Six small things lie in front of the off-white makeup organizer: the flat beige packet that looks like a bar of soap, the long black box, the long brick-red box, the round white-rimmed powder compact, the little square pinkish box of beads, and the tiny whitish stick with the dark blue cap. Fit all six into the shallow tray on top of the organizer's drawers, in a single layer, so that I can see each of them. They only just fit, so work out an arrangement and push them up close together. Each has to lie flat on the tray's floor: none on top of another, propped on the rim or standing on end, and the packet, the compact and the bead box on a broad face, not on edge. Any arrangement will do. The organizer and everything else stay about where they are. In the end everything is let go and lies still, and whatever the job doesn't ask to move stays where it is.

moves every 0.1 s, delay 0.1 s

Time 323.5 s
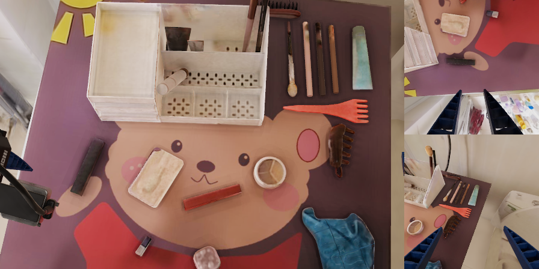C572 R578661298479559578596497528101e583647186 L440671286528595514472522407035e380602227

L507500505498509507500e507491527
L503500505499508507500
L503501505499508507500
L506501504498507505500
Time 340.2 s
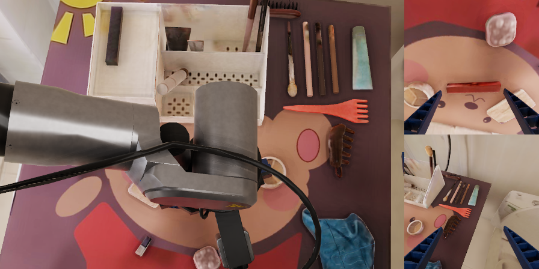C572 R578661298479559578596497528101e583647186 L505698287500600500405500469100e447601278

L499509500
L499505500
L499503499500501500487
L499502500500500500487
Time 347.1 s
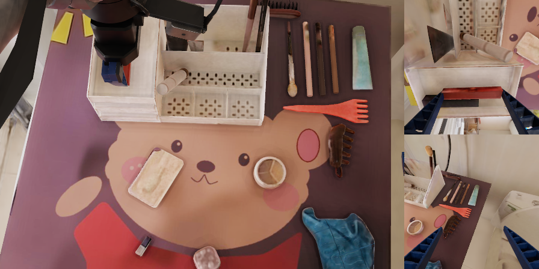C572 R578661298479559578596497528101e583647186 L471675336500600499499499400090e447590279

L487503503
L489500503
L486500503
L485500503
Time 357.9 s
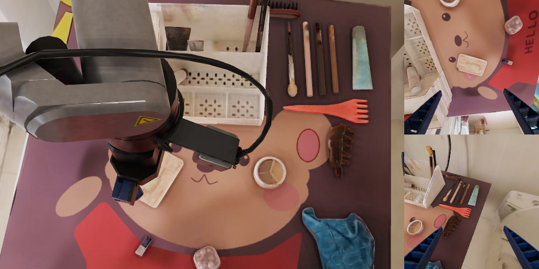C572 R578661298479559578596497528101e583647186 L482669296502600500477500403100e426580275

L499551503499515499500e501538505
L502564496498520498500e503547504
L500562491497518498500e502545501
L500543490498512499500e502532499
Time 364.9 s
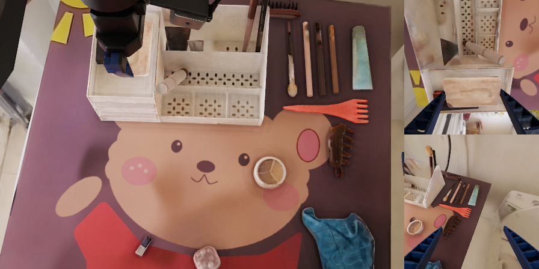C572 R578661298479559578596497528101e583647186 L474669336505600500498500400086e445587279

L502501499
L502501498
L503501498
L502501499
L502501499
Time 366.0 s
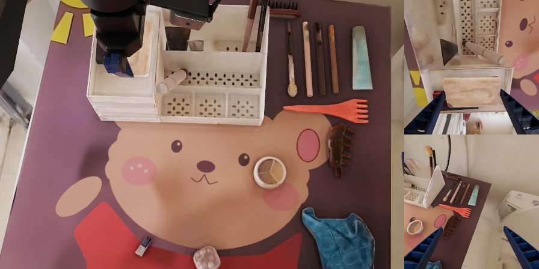C572 R578661298479559578596497528101e583647186 L474669336505600500498500400086e445587279

L502501499
L503501498
L503501498
L502501499
L502501499
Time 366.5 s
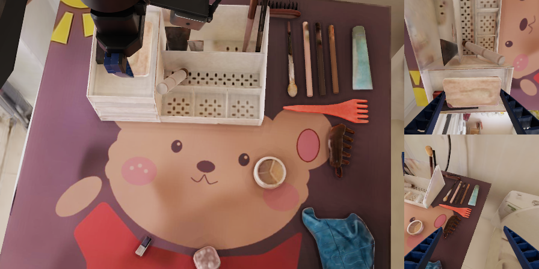C572 R578661298479559578596497528101e583647186 L474669336505600500498500400086e445587279

L502501499
L503501498
L503501499
L503501499
L503501498
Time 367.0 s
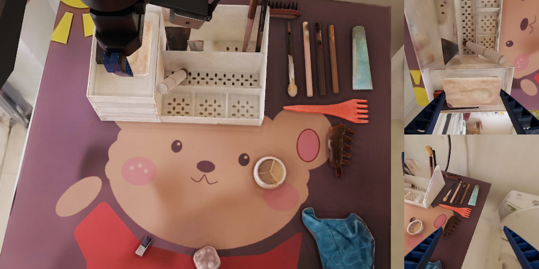C572 R578661298479559578596497528101e583647186 L474668336505600500498500400086e445588279

L503501498
L502501498
L502501499
L502501499
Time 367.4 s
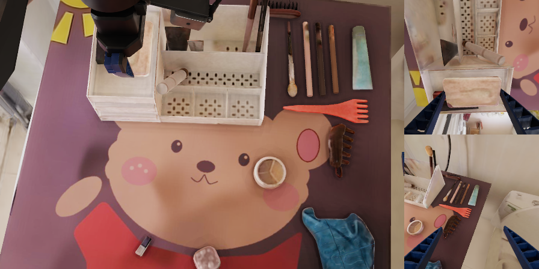C572 R578661298479559578596497528101e583647186 L474669336505600500498500400086e444588279

hold
L502501499
L502501499
L505504498499500493500
L508507498499500487500
L503506499499500488500
L502504499499500486500
L503503499499500481500
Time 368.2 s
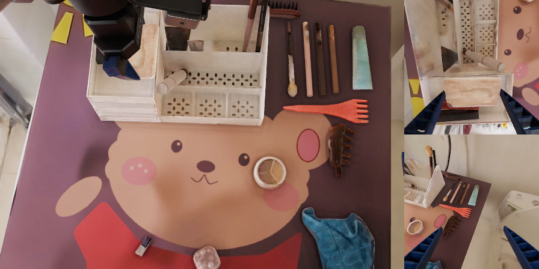C572 R578661298479559578596497528101e583647186 L478671336524597499496500400086e437590279

L498506500499499488500
L498507499499499497500
L502505499
L502505499
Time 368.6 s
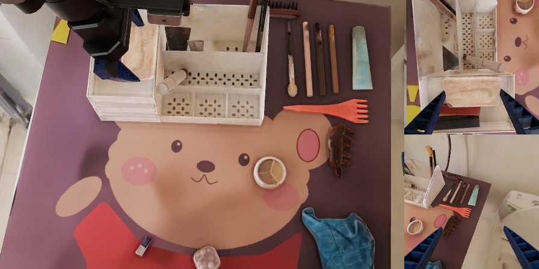C572 R578661298479559578596497528101e583647186 L476672336533594499498500400086e432593278

L500504499
L500503499
L500502500
L499502501
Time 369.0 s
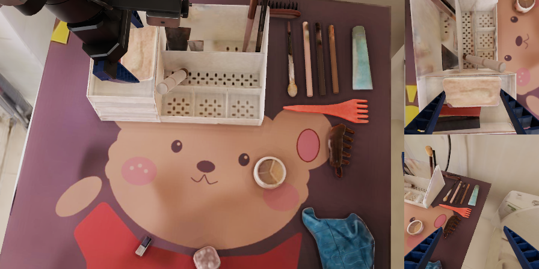C572 R578661298479559578596497528101e583647186 L475673336533594499498500400086e432593278

L500502500e501497500
L501502499e501497500
L499501501
L501503500501501505500
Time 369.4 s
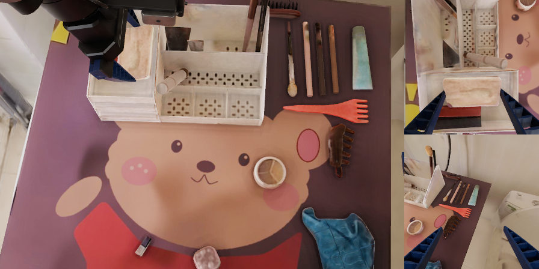C572 R578661298479559578596497528101e583647186 L474674337533594499498500400086e434592278

L502504499501501510500
L504504499500501513500
L503503499500501508500
L503503499500501507500
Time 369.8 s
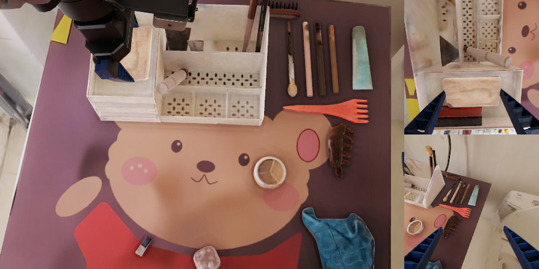C572 R578661298479559578596497528101e583647186 L474675337520598500497500400086e440592279

L500504500500500510500
L503504499501501512500
L502503499501501509500
L502501499500501504500
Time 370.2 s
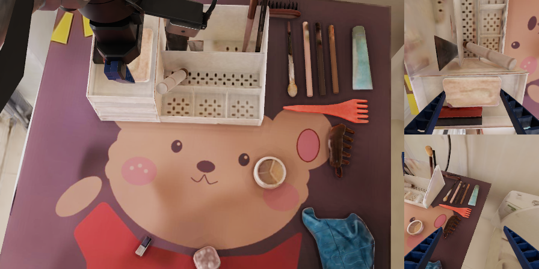C572 R578661298479559578596497528101e583647186 L474676337506600500497500400086e446592279

hold
L502501499
L502501499
L502501499
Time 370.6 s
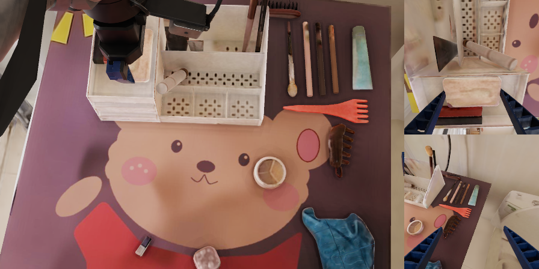C572 R578661298479559578596497528101e583647186 L474676337506600500497500400086e448592279

hold
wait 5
L501501500
L502501500
L501501500500500500514
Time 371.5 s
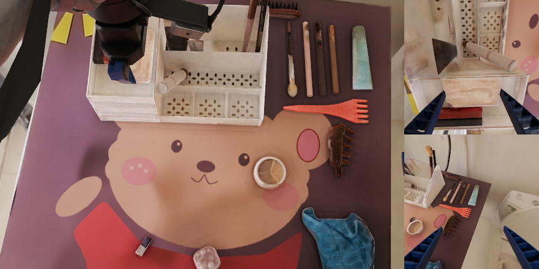C572 R578661298479559578596497528101e583647186 L474677337505600500497500400086e448592279

L501501500500500500510
L500501500500500500505
hold
hold
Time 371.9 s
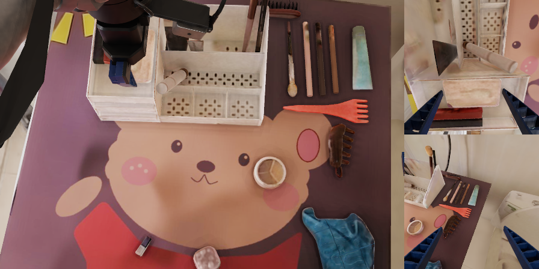C572 R578661298479559578596497528101e583647186 L475677337505600500497500400096e445590279

hold
L500497500508500500500
L500493500516500500500
L498489499520501499500e448462494
L497489498521502499500e459469491
L497493504511502499500
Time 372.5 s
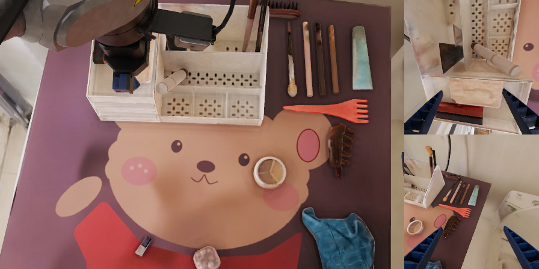C572 R578661298479559578596497528101e583647186 L475674338506596526497526404096e434582278

L497497511
L497498511
L502500508
L503500511
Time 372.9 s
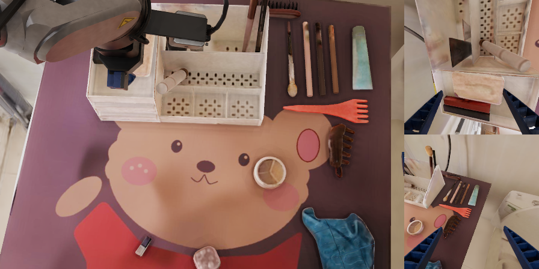C572 R578661298479559578596497528101e583647186 L474673341506596528496528404096e432581277

L502500512
L502500510
L502500507
L502500505
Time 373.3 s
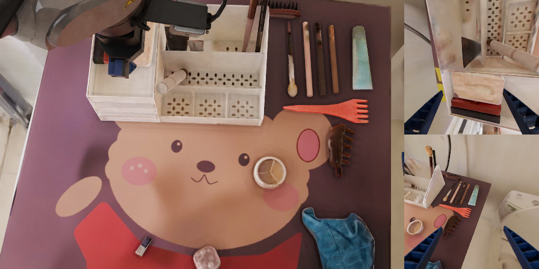C572 R578661298479559578596497528101e583647186 L474673345506596528496528404096e435583278

L502490500495499500500
L501479496490499501500
L503476491487500500460
L503481484485500499460
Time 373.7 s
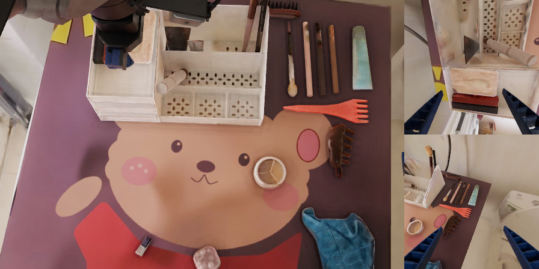C572 R578661298479559578596497528101e583647186 L474667343505599515496515401082e439584279

L503490490491499499470
L503496498498499500489
L502499500
L502499500
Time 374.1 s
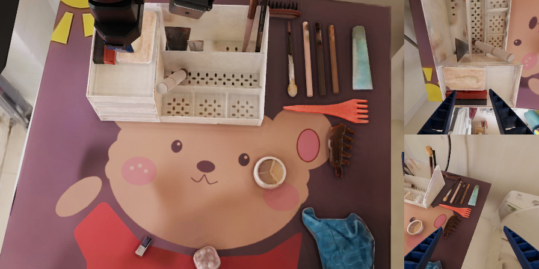C572 R578661298479559578596497528101e583647186 L474665340505600507496507400053e444584279

hold
hold
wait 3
L501500499e499500500
L506502494499503500500e500499500
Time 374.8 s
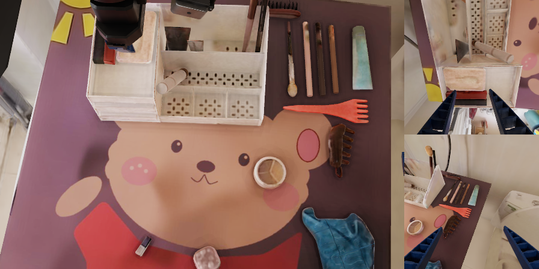C572 R578661298479559578596497528101e583647186 L475665340504600507497507400053e444584279

L513504487499507501500e500499500
L518507482499510502500e500498500
L523508475498512502500e501498500
L524509470498514503500e501497500
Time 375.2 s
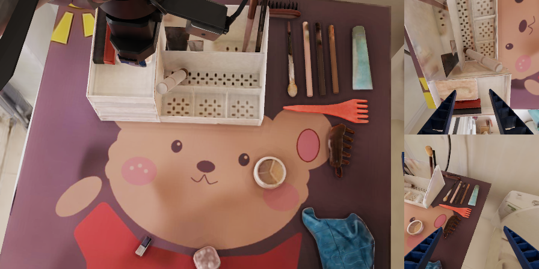C572 R578661298479559578596497528101e583647186 L481668333503600505484505401053e445584279

L528510463498517503500e501497500
L530510458499519502500e501497500
L529509453499520502500e501496500
L525508449499521502500e501496500
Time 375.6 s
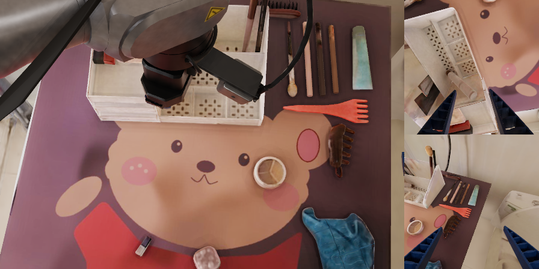C572 R578661298479559578596497528101e583647186 L493672316499600502459501409053e445583279

L522506447499521502500e501496500
L519505445499521501500e501496500
L516504444499522500500e501496500
L512504444499522500500e501497500
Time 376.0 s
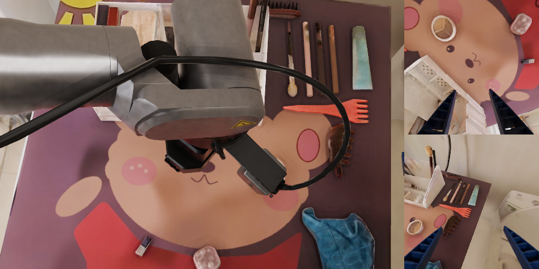C572 R578661298479559578596497528101e583647186 L501675294497600502433499426053e446581279

L508502446499520499500e501497500
L505501448499518499500e501497499
L501499454499517499500e501497499
L500499460499515498500e501497500
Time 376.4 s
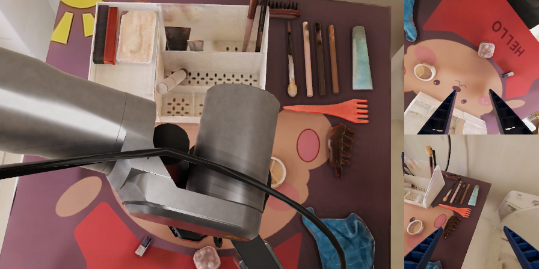C572 R578661298479559578596497528101e583647186 L503676274498600501416499446053e447580278

L499499467499512498500e500497500
L498499476499508499500e500498500
L499498486499505499500e500499500
L500499494e500499500
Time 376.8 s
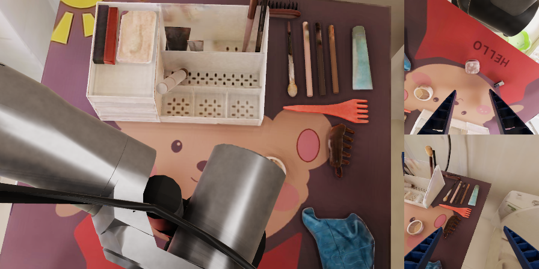C572 R578661298479559578596497528101e583647186 L503676263500600500410500457053e447579278

hold
hold
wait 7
L500512502e501512502
L501539504e501540503
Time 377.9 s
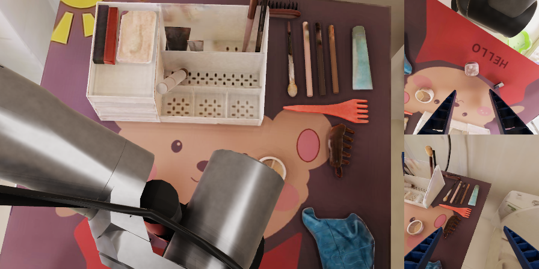C572 R578661298479559578596497528101e583647186 L503677264501600501410501457053e447584278

L500562497499499501500e502563501
L498555489e502556498
L499526490e501527498
L501507495
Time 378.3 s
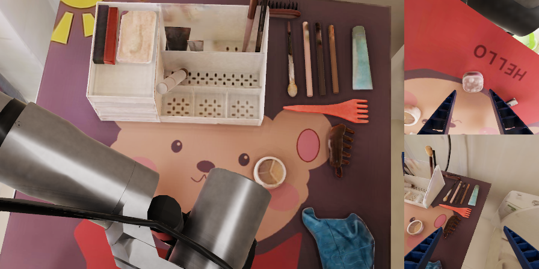C572 R578661298479559578596497528101e583647186 L502695264500600500410500456053e446598279

L502501497
L502501497
L502501497
L502501497
L502500497
L502500497
L501500498
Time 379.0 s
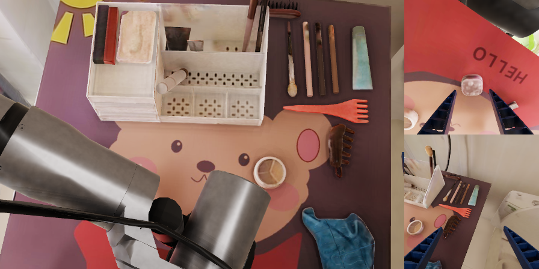C572 R578661298479559578596497528101e583647186 L502695263500600500410500457053e447599278

L501500498
L501500498
L501500498
L501500498
L501500498
L501500498
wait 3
L501506500
L501512500
L499512500
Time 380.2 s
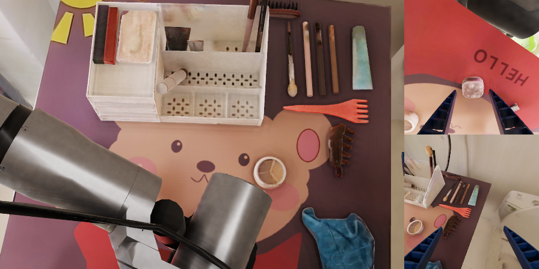C572 R578661298479559578596497528101e583647186 L503697263500600500410500456053e447600278

L499508500
L499505500e504496500
L499503500500501500478e504495501
L499500502501501501478
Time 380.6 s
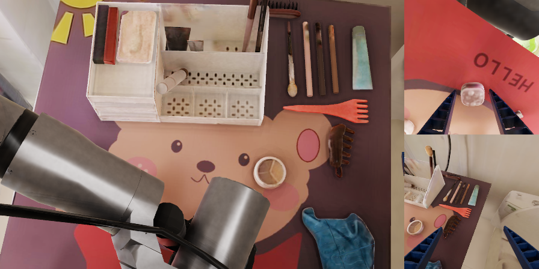C572 R578661298479559578596497528101e583647186 L503700263500600500410500457043e448601278

L499500502501500500487
L499500501500500500495
L499500501500500500495
L499500503500500500495
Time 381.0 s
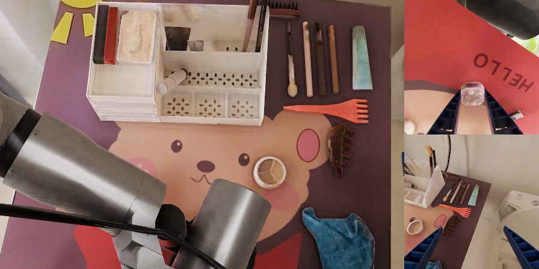C572 R578661298479559578596497528101e583647186 L503700262500600500410500457035e448600278

L499486503500500500505
L498472503
L494463520501491500500
L488461535502482500500
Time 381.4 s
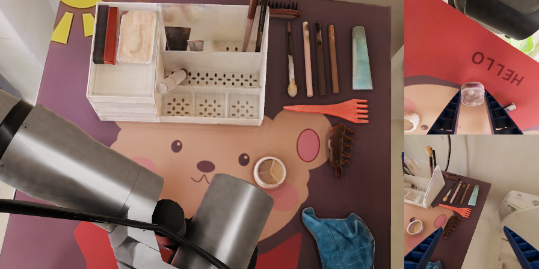C572 R578661298479559578596497528101e583647186 L502691263500600498411499454035e446594279

L486459543502479500500
L486459542501479500500e478464498
L486460542501479499500e481463496
L486459543502480500500
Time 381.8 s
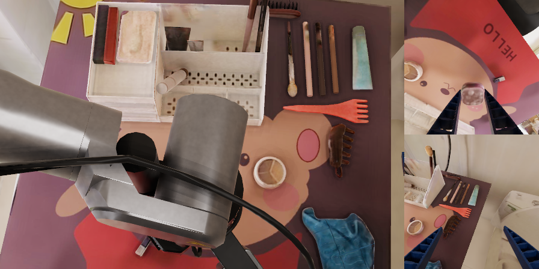C572 R578661298479559578596497528101e583647186 L496675278500600498429499430035e438584278

L491475527502488500500
L498491512502496499500
L499499503
L498499503
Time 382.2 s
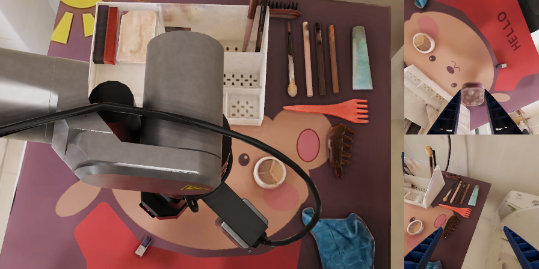C572 R578661298479559578596497528101e583647186 L494669285500600500436500423035e435578277

L498499503
L498499503
L498499503
L498499503
L498499503
L499499502
hold
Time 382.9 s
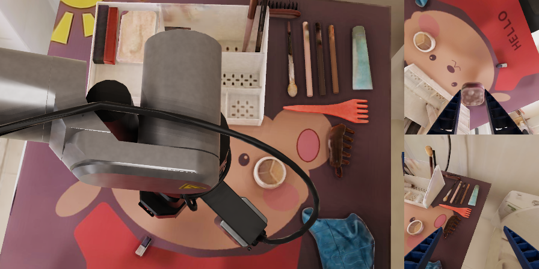C572 R578661298479559578596497528101e583647186 L494669285500600500437500423035e435578277

hold
L499500504500498500500e500500500
L498500514500495500500e501502500
L497501526500490501500e503504501
L495502535499486501500e505506502
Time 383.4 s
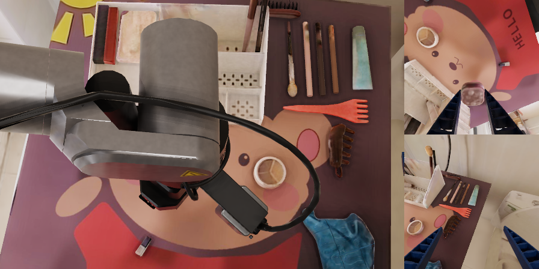C572 R578661298479559578596497528101e583647186 L493668291500600501443500418035e435579277

L494504540499483501500e506507502
L489504544500481501500e507508502
L485503545500480500500e507508502
L482503544499479500500e507509502
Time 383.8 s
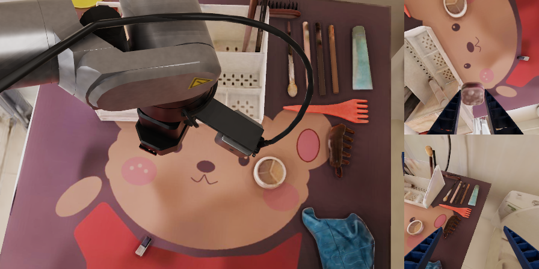C572 R578661298479559578596497528101e583647186 L488669309499600501468500405035e437581278

L480503541499480500500e508509502
L480502535500482500500e507508502
L482501527500485500500e506507501
L486502519499490500500e505506501
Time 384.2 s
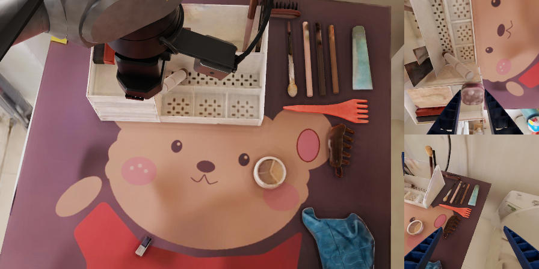C572 R578661298479559578596497528101e583647186 L479669325500600501495501400035e438583278

L492502510499494500500e504504501
L498502502e502502500
L502502498
L502502498
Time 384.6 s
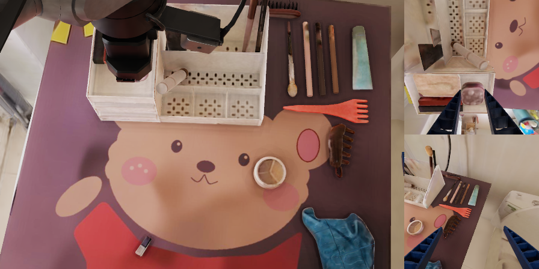C572 R578661298479559578596497528101e583647186 L476669328500600500500500400035e439584279

L502502498
L501502499
L501502498
L502502498
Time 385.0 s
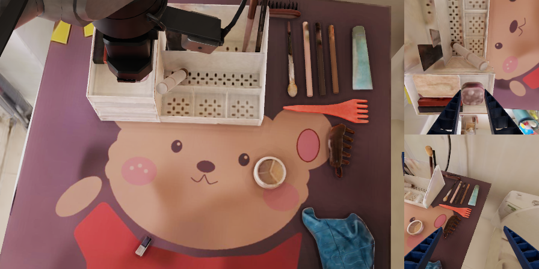C572 R578661298479559578596497528101e583647186 L476669328500600500500500400035e440585279

L502501499
hold
L501501499
L501501498
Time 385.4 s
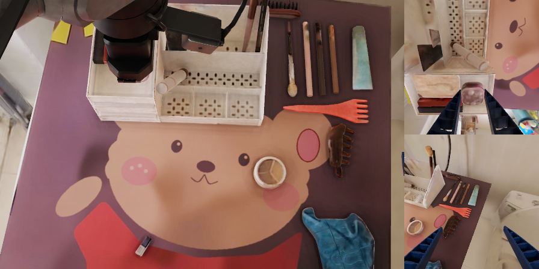C572 R578661298479559578596497528101e583647186 L477669328500600500500500400035e440585279

L501501498
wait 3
L500504500
L500507500500501500500
L500511500
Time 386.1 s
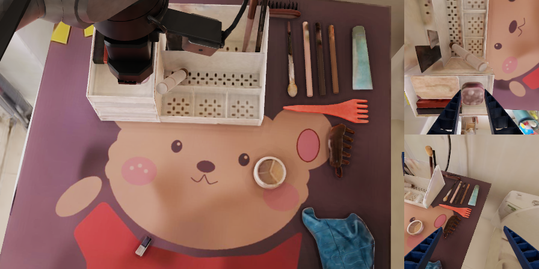C572 R578661298479559578596497528101e583647186 L476670328500600500500500400035e440585279

L501513499
L501512499
L501511500e505499500
L503507502e509497500
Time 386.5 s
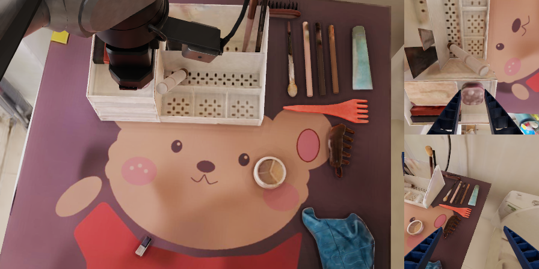C572 R578661298479559578596497528101e583647186 L477675327500600499500499400035e441587279

L504502505
L505501504
L503502501
L502501499500501500514
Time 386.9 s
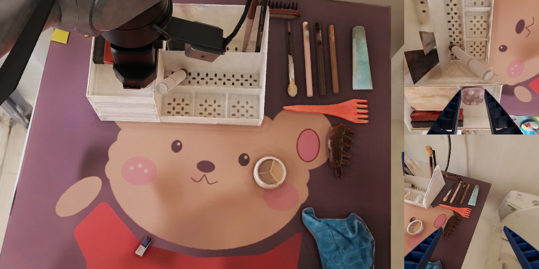C572 R578661298479559578596497528101e583647186 L477676329500600500500500400035e443587279

L502501499500501500507
hold
hold
hold
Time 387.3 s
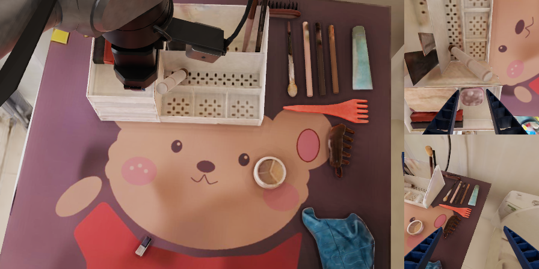C572 R578661298479559578596497528101e583647186 L477676329500600500499500400043e443587279

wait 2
L500490500
L500479500
L500472502
L499471503
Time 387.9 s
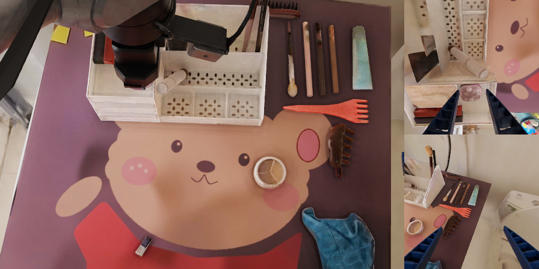C572 R578661298479559578596497528101e583647186 L478670328499600499498499400043e442582278

L499464485501508499500e483466494
L499457469501516499500e472454489
L496454463501519500500
L497454463500520500500
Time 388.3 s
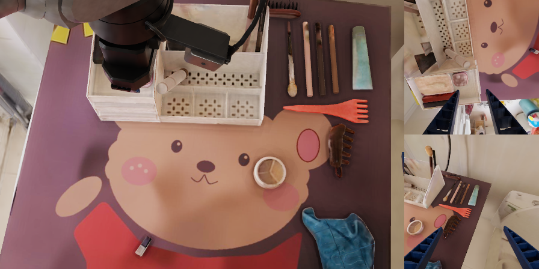C572 R578661298479559578596497528101e583647186 L478656317500600500479500402043e436571276

L499471478500511500500
L500489495
L498498501
L498498502
